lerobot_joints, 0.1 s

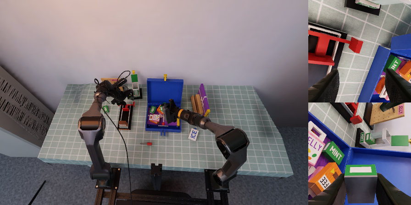R joints 28 101 -49 -49 -26 -39, 367 -8 148, 55 68 -49, 52 18 84, 32. L joints 3 115 -88 -32 62 -5, 426 212 125, 15 -43 -89, 31 -84 45, 52. Camera -126 20 1053, 50 3 -86, 2 -100 -2
{"right_j1.pos": 27.8, "right_j2.pos": 100.7, "right_j3.pos": -48.9, "right_j4.pos": -48.5, "right_j5.pos": -26.4, "right_j6.pos": -39.2, "right_grip.pos": 32, "left_j1.pos": 2.8, "left_j2.pos": 114.9, "left_j3.pos": -87.9, "left_j4.pos": -31.7, "left_j5.pos": 62.0, "left_j6.pos": -5.2, "left_grip.pos": 52}

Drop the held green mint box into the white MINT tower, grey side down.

{"right_j1.pos": 23.4, "right_j2.pos": 105.0, "right_j3.pos": -49.6, "right_j4.pos": -53.2, "right_j5.pos": -40.5, "right_j6.pos": -29.0, "right_grip.pos": 27, "left_j1.pos": 3.4, "left_j2.pos": 113.3, "left_j3.pos": -83.8, "left_j4.pos": -42.9, "left_j5.pos": 64.3, "left_j6.pos": -7.2, "left_grip.pos": 53}
